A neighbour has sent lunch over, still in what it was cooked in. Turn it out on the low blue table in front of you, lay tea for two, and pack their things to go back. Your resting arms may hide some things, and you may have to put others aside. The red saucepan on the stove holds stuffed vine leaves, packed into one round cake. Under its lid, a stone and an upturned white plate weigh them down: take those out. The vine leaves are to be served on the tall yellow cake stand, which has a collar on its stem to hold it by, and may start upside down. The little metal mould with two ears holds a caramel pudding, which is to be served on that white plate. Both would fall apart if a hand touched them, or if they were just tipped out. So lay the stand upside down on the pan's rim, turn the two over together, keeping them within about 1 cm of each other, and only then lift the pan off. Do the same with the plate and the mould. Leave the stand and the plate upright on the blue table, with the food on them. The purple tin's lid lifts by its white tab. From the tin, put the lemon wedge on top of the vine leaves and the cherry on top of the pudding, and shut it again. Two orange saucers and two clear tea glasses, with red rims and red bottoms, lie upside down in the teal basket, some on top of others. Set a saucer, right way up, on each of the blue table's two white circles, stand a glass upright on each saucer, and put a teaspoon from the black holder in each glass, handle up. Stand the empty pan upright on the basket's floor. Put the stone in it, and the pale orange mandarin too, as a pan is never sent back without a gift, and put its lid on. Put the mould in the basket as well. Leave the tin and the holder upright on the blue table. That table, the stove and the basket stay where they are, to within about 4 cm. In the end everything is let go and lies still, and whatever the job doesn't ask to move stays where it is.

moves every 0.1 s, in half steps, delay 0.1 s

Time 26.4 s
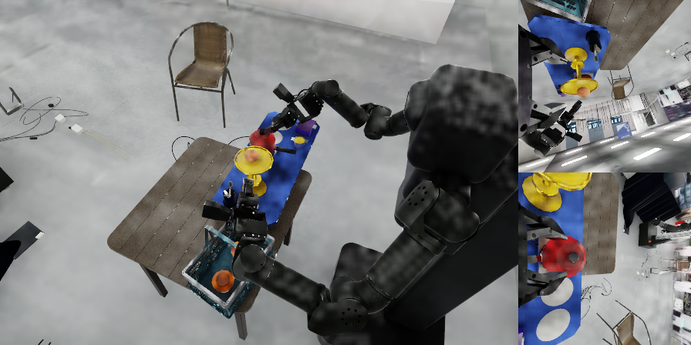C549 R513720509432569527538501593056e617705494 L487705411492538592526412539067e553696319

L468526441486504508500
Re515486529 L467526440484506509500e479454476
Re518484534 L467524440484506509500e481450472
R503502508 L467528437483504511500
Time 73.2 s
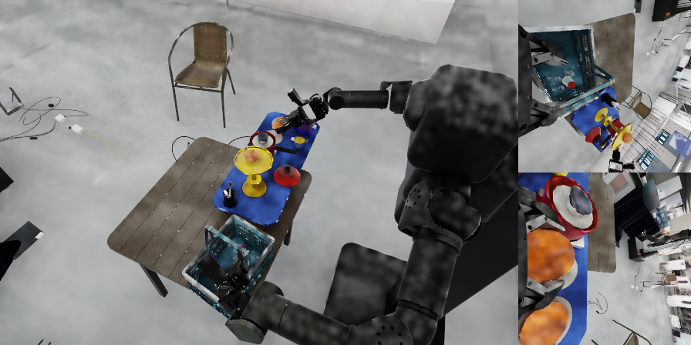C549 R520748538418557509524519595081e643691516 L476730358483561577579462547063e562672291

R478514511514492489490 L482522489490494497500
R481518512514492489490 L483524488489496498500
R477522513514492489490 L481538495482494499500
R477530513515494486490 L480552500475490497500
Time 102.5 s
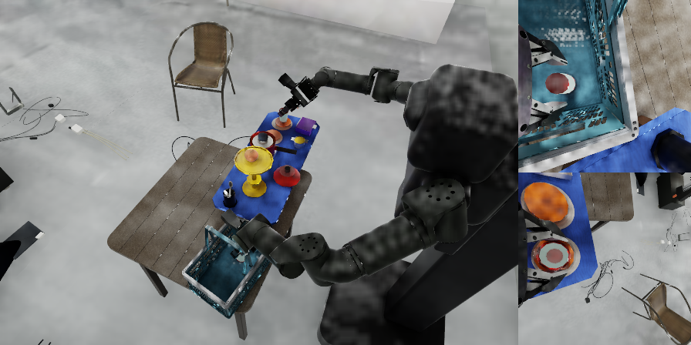C549 R530749569452581534559501581048e624679518 L481783397477595522571501570063e537680335

R502510499 L502508499500500500460
R502506499 L503504500500500500460
L502502499500500500460
L502502499500500500463
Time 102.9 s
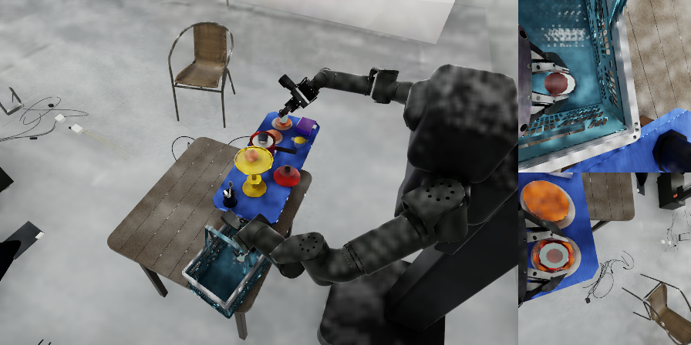C549 R530750569452581534559501581048e624680518 L481784397477595522571501570038e537680336

L502502499500500500463
L502502499500500500463
hold
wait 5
R500500500502500499524 L502498499
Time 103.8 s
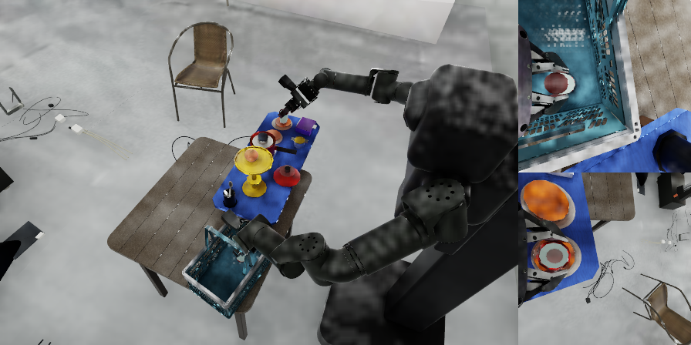C549 R530750569452581534559501581048e624680518 L481784397477595522571501570038e537680335

R500500500502500499524 L502494499
R500500500500500500521 L503476498
R500500500500500500507 L500460497
R503492498 L494436502
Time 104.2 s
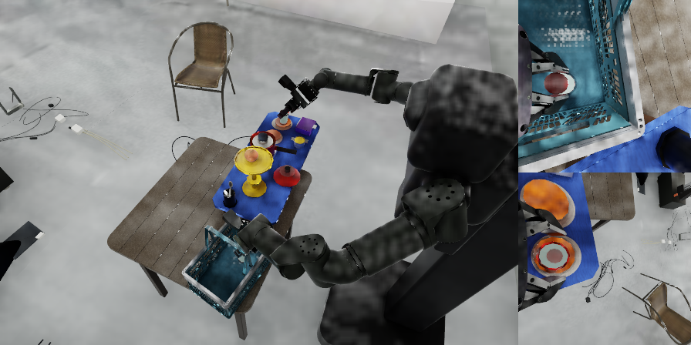C549 R530750569453581534559501581070e624680518 L483782396478595521571501570038e537679333

R506486495 L496424505
R514476495 L497416512
R517468492 L497416515
R515468493 L497426515
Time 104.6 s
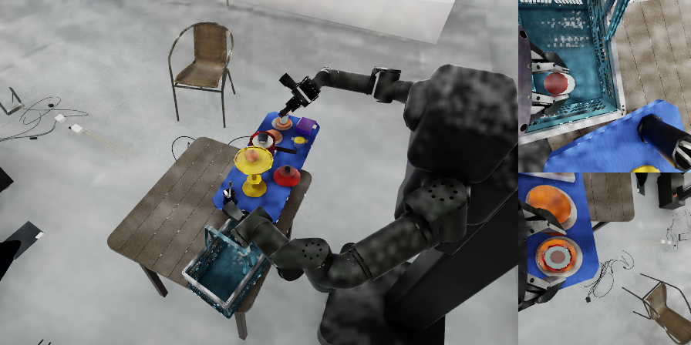C549 R532747567453581534559501581070e627680519 L484769397478595521571501570038e536674329

R516470488 L498426517
R518470481 L500424520
R520468480 L498416524
R513480487 L497444515
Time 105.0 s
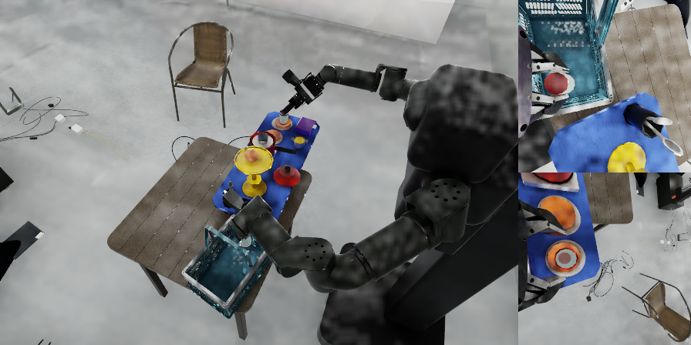C549 R535740563453581534559501581070e634679522 L486754400478595521571501570038e535669326

R513486480498502511500 L499446516504500502490e501494494
R515484466497506522500 L512438519506500498490e501492492
R522488466496506521500 L512434526509500498490
R522494456494504522500 L519438525515500496490
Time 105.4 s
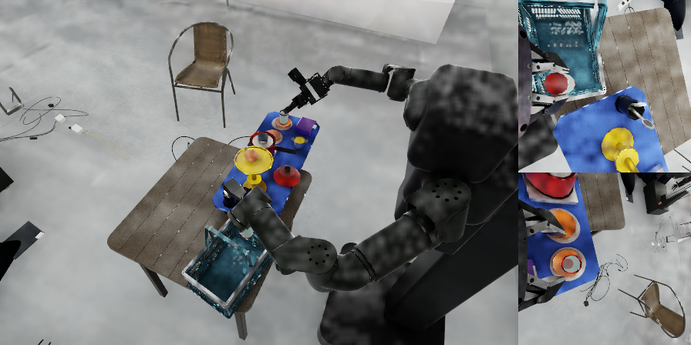C549 R536736559445576534561509579070e643680522 L488745403479595523571498570038e535667325

R518494448492506526500 L530438530521500491490
R518500458493504518500 L523452523518500494490
R519502455491502517500 L527458525521500494490
R517492449488502524500 L540454532527500489490
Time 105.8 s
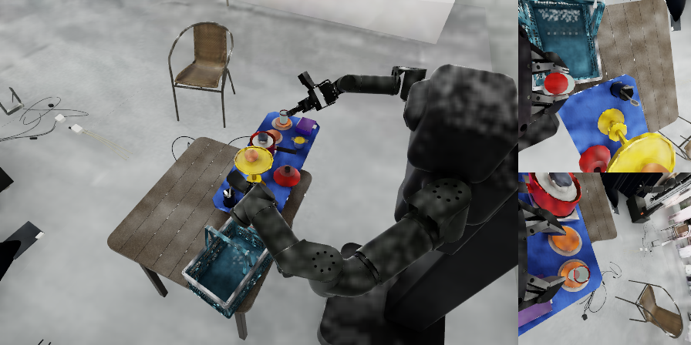C549 R538734550434568532561523576070e655681522 L494735408484592535571486569038e536665321

R517500457491502517500 L530466523521500491490
R519502455489500516500e542506488 L530466523521498491490
R517492447485500524500 L543458530527498489490
R516498458488500517500 L534466525521500491490
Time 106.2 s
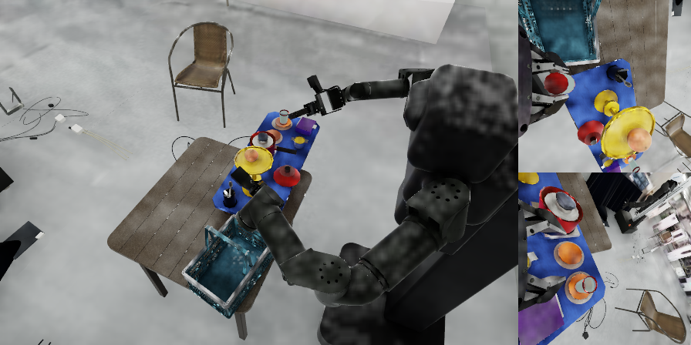C549 R540732540424559528557539573070e664681521 L501728414490586550569470566038e538665315

R517502457487500515500 L534468522521500491490
R514490449484500522500 L541458531529500488490
R516498455487500515500 L534466522521500491490
R516500452484498515500 L534470522521500491490
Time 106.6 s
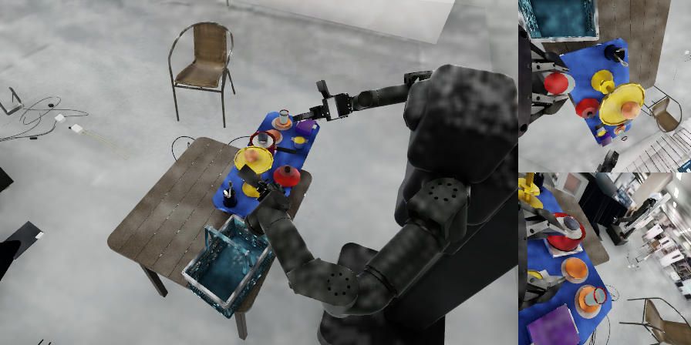C549 R543731530416549522550554568070e672682518 L510721420497576565566453559038e542666310

R515490441479496521500 L543460533529500488490
R513498457485498514500 L530472520518500491490
R514500456484498512500 L527478519518498491490e515518486
R515490443479496521500 L536470530529498488490e518522484
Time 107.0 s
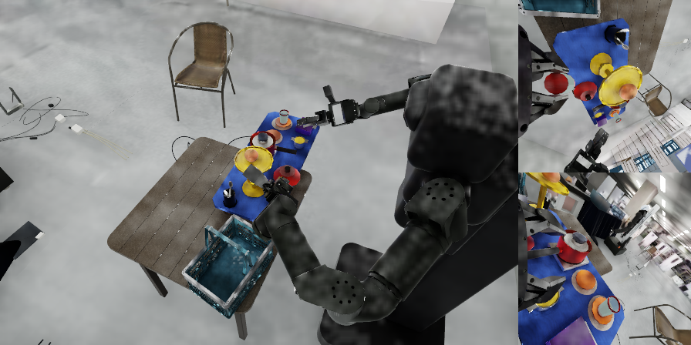C549 R545728521410540515540568561070e677684515 L517715425501565576562440551038e545667307

R519492430471494522500 L545476536533500485490
R521494431470494520500 L543484533533500485490
R519490433470492520500 L537490532532500486490
R519490433472492519500 L535494529527500487490
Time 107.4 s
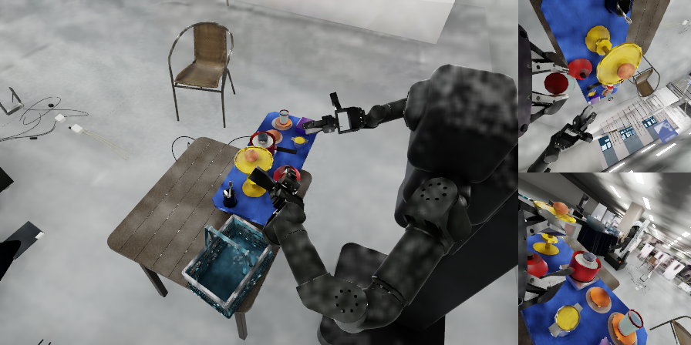C549 R548726508404528505527583549070e682687511 L524711432507547588556425536038e547671305

R519490433471492517500e525524466 L528496527524500489490
R518490431469490516500e525524466 L527496525521500491490
R518490431469488516500 L521498521517500492490
R519488433469488516500 L521498517514502492490
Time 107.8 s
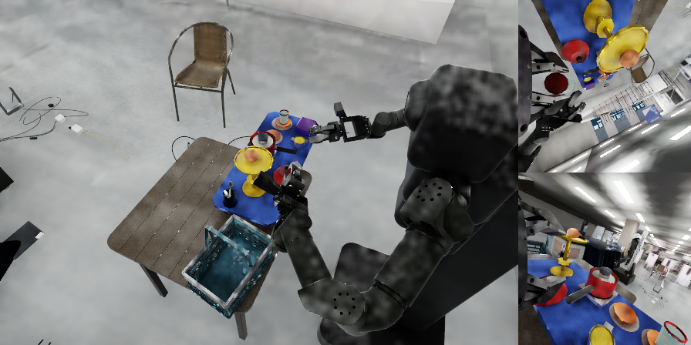C549 R551723494401515494512594532070e687691505 L529709436509531595550417523038e549676304

R518490431470488513500 L517496515514500492490
R518490431468486511500 L514498515514500495490
R517488429468484511500 L517498515514500495490
R518490431468484511500 L517498515512500493490
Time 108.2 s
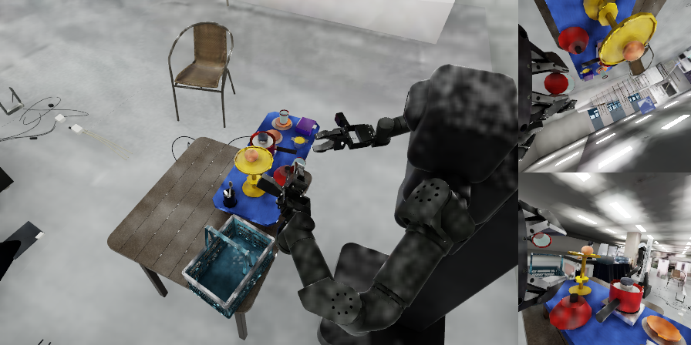C549 R555720478402500481499600508070e689693501 L533709440510520597546412513038e550679305

R514492446473486508500 L511498512509500496490
R509496463481490505500 L509498508506500498490
R506494468484490505500 L506496508506500498490
R507494467482490506500 L508496507506502498490
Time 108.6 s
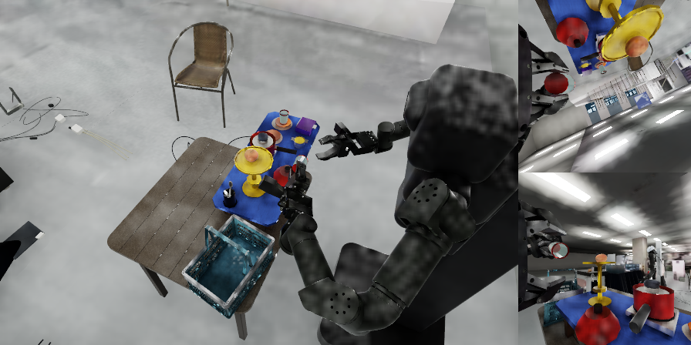C549 R558718469404492473494599492070e689695499 L534709441510515598544411509038e551681306

R505492464479488506500 L504498505
R503492458476486505500
R496492462485492504500
R489492468494496502500
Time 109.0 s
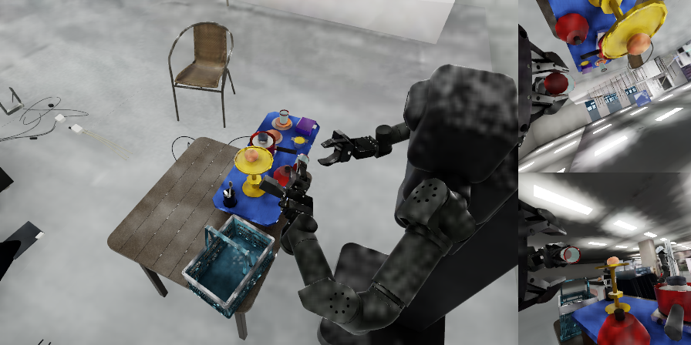C549 R558717461407485467492597478070e688698497 L535708442511514598543410508038e551682307

R486492475
R484492479497498502500
R485494484
R484494489
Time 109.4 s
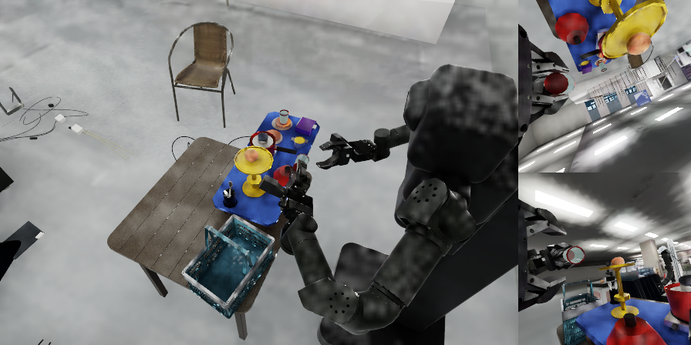C549 R556715457407483467491597476070e686701496 L535708442511513598543410507038e551682307

R489496496
R489498496
R488498494
R490498493
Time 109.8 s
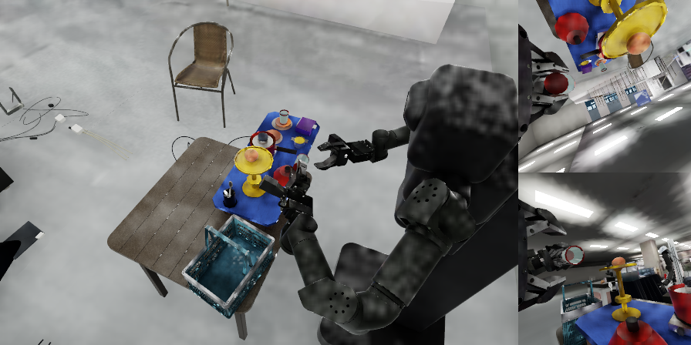C549 R553715456407483467491597476070e684703494 L535708442511513598543410507038e551682307

R488498494
R485498494
R489496496
R496498498
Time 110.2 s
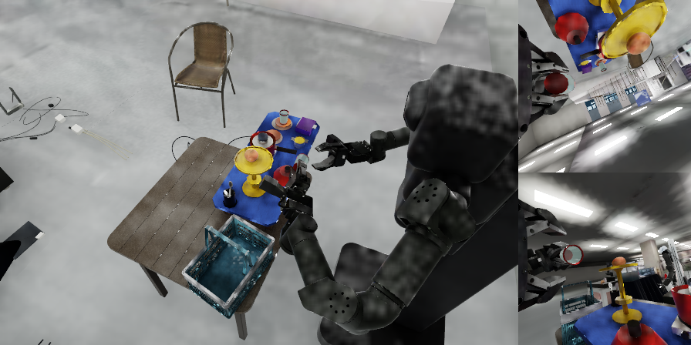C549 R551714455407483467491597476070e682704494 L535708442511513598543410507038e551682307

hold
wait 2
R492498496
R486498495
R474494492
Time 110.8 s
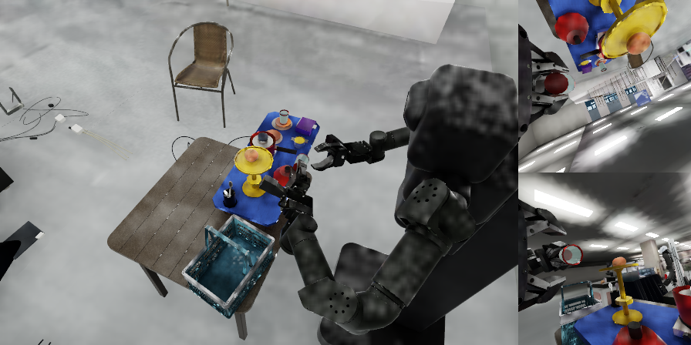C549 R550714454407483466491597476070e681706493 L535708442511513598543410507038e551682307

R464492490
R466490488
R470492490
R474494492
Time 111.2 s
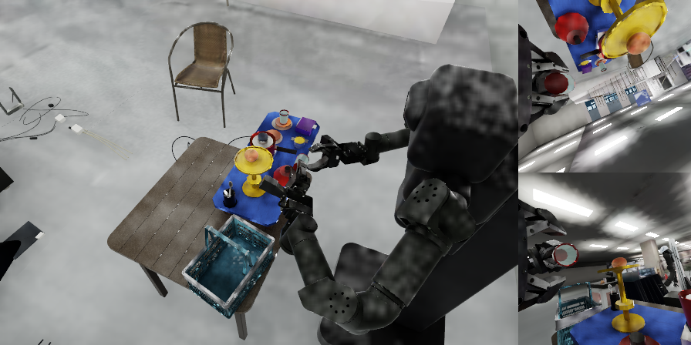C549 R544713452407483466491597476070e676709491 L535708442511513598543410507038e551682307

R478494494
R481494495
R484496495
R489496496
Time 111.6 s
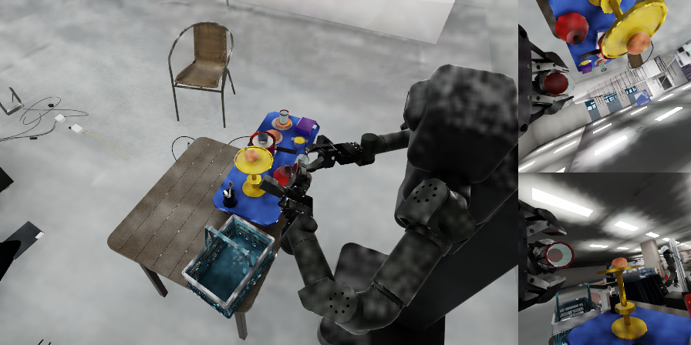C549 R540712451407483467491597476070e673711490 L535708442511513598543410507038e551682307

R489498496
R486498495
R488496497
R490496497
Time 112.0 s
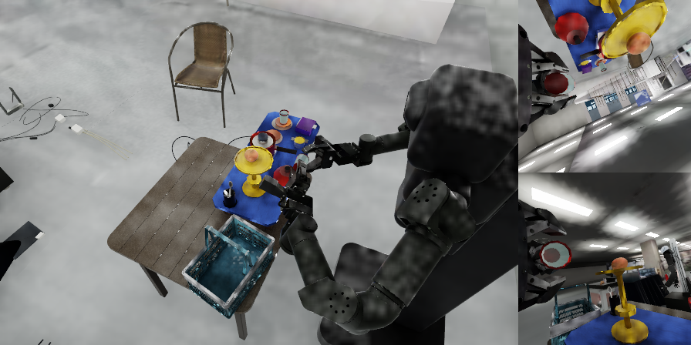C549 R538711450407483466491597476070e671713489 L535708442511513598543410507038e551682307

R492498496
R496500498500502500460
R497500500500502500460
R499500498500500500460
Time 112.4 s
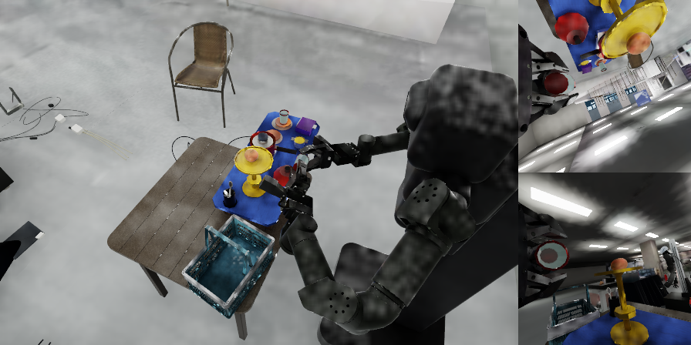C549 R537711450407483467491597476054e670713489 L535708442511513598543410507038e551682307

R502500499500500500460
R502500499500500500460
R502500499500498500460
hold
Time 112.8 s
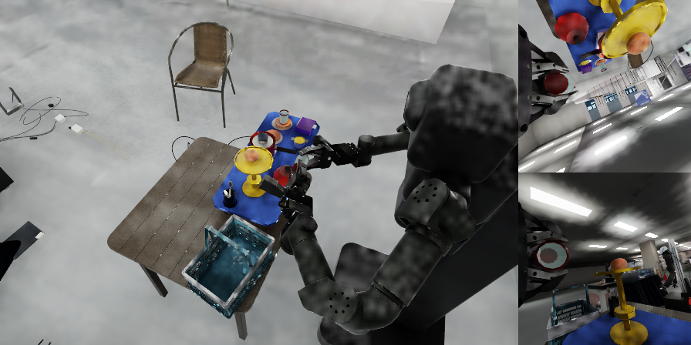C549 R536711450407483467491597476048e670713489 L535708442511513598543410507038e551682307

hold
hold
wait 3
L500500500500500500530
L500500500500500500530
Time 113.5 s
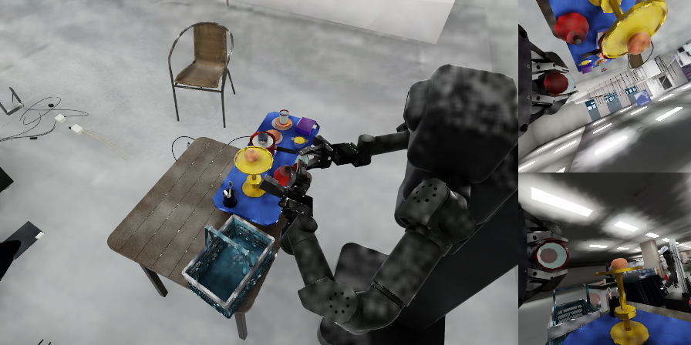C549 R537711450407483467491597476048e670713489 L535708442511513598543410507040e551682307

L500500500500500500526
L500500500500500500509
hold
hold
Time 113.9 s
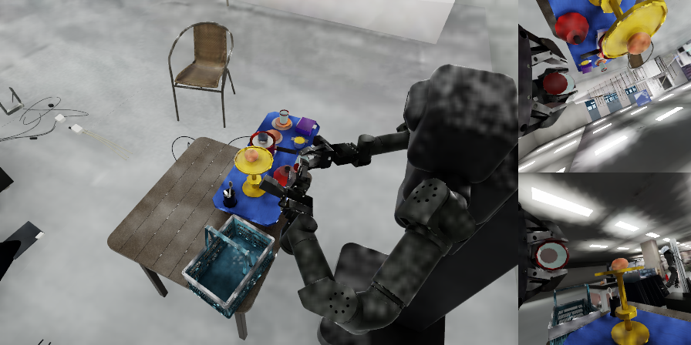C549 R537711450407483466491597476048e670713489 L535708442511513598543410507066e551682307

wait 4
L498500491
L498498481
R499502506504502499490 L494496459
R497504512506504498490 L493494442
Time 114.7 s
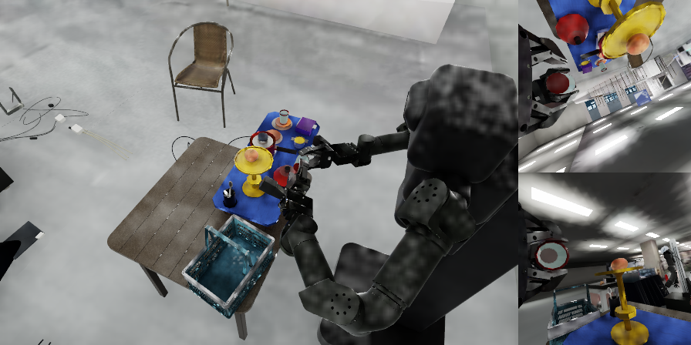C549 R537711450407483467491597476048e670713489 L535708439511513598543410507067e551680305

R496510528513510497490 L484494447497498500516
R496514541520514497490 L480494460496498501516
R499514541520512497490 L478492484492498509511
R500510536518510497490 L476492501487496515500
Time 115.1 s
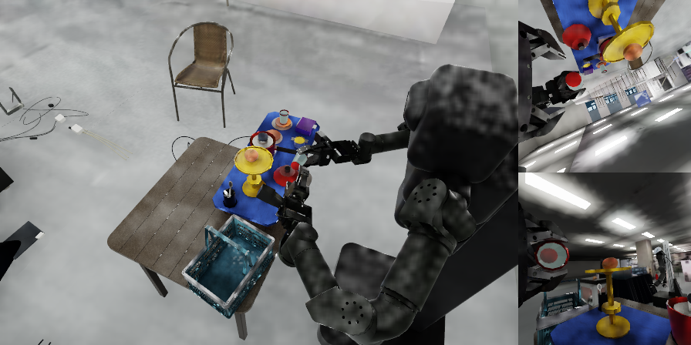C549 R536714457405489472492599489048e671712490 L531707431510517598545411511082e553675299

R497510532516508495490 L477490510483498518500
R497510532515508496490 L480490513483498518500
R495514546524512495490 L470486523479496521500
R495520559531516491490 L462486529475496524500
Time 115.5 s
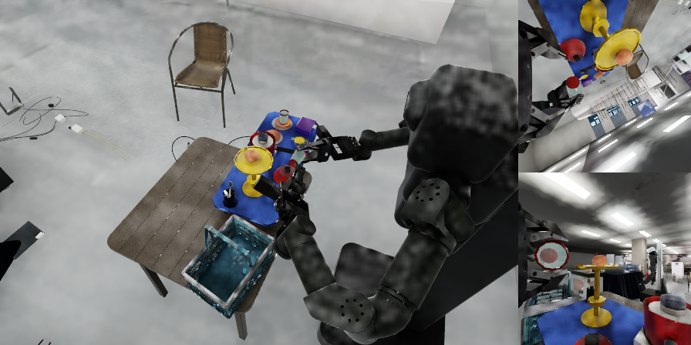C549 R535716463403495477495600500048e672710492 L527707432505530595554419522082e551673301

R495518566533516490490 L455480537475498527500
R495518566533516490490 L454484538473496528500
R497514568533516490490 L456486541475496529500
R497510568532514489490 L460490543475498527500
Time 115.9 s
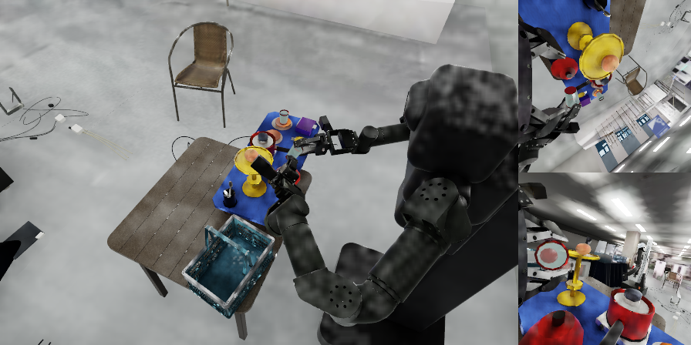C549 R534721478401508490505596526048e673707497 L517705440493550586568439541082e543673311

R496506571533512487490 L462494542474498525500e464502568
R496502574535512486490 L462494542473496528500e465500572
R496500574533512485490e495482524 L463492541477496525500
R496498574531512484490e493482523 L465496537475498524500
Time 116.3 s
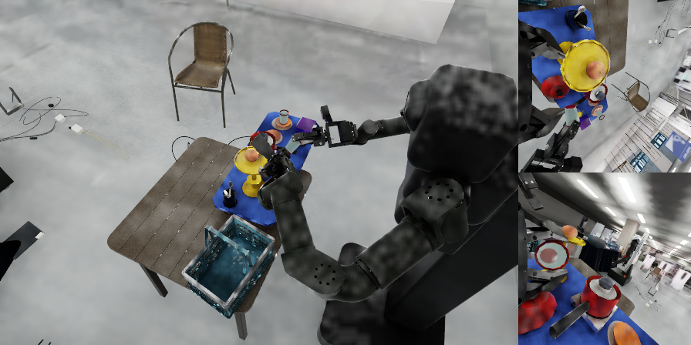C549 R534723492402520502519587547048e672703502 L509705447480564574576462553082e537672324

R497498575529510483490 L469502529477498523500
R497498575531508481490 L474500525480498520500
R496498574533508480490 L479502519484498515500
R495498572531506479490 L481502517485498514500
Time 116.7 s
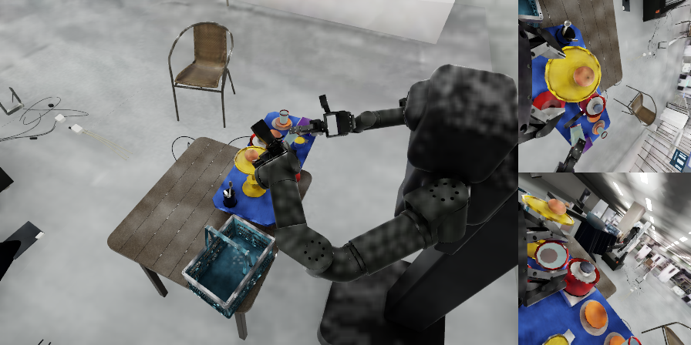C549 R534724505406531512532573560048e670699507 L504706452470570565578479559082e533669334

R491502567530504477490 L483504513487498513500
R487506565530504477490 L485504514488498511500
R481512557527504477490 L484504512487498510500
R476514554526504475490 L487504513487498510500
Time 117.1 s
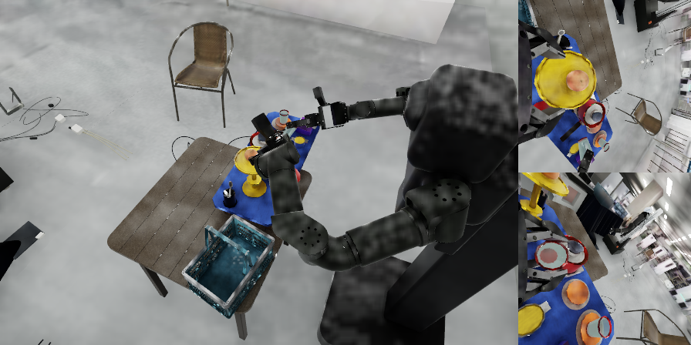C549 R532727518413544523545553572048e665693513 L500707454463573558579491561082e531667341

R472516549525502473490 L487502513490500510500
R470516546522500473490 L489502508490500510500
R470514540519500475490 L492502503494498505500
R472512536517498479490
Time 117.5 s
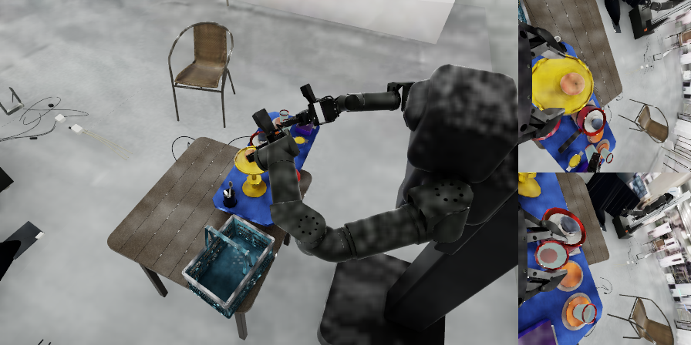C549 R528732529425557533555527579048e653692516 L498707456457574552578501562082e530665346

R476510528514498482490
R479510526511500484490
R480508520507498487490
R485506517506498488490
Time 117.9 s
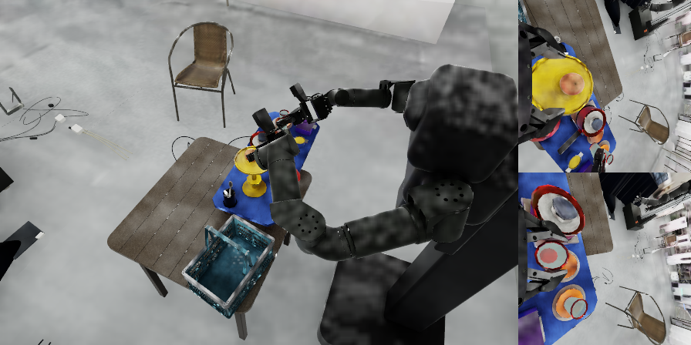C549 R525735534432564537556514581048e645691517 L498707456457574552578501563082e530665346

R487504515507498490490
R488506514506498491490
R492504509502500493490
R492502509504500495490
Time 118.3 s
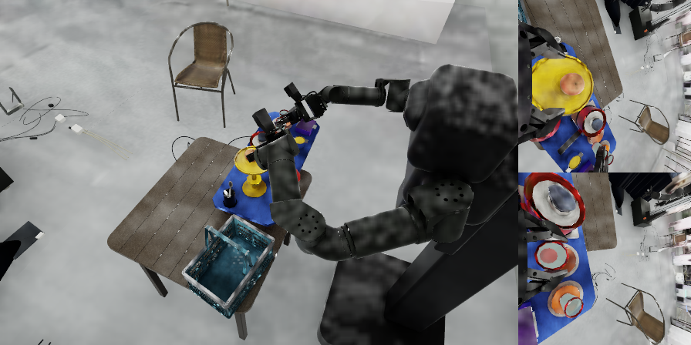C549 R523736536436567538556507582048e640690517 L498707456457574552578501563082e530665346

R490504507502498493490
R490504507502498493490
R490502507504500495490
R492504509504500492490
